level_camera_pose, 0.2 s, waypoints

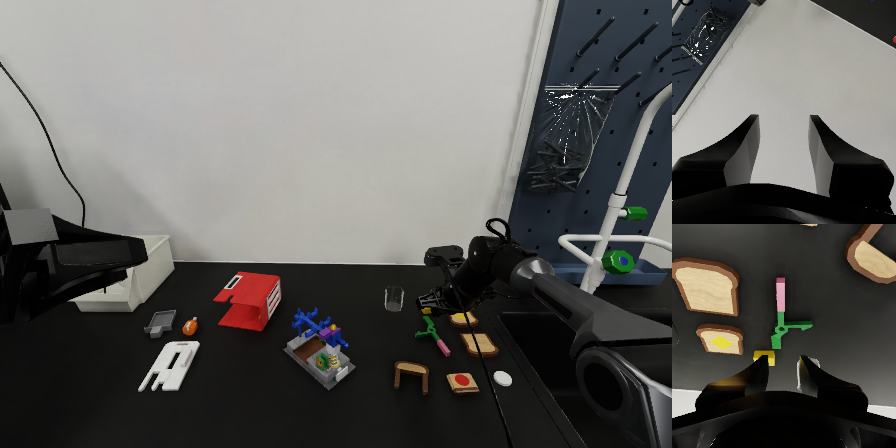R 232 436 560, -10 87 48, -98 0 -21, 30. L -189 140 246, 55 22 81, -73 61 33, 37. Camera 531, 0 39 92, 100 0 0
R558609390490587548402500479030 L453535311555522581427561533037

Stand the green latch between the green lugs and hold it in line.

R559614389491590542402501479030 L452534314555523581428562531038
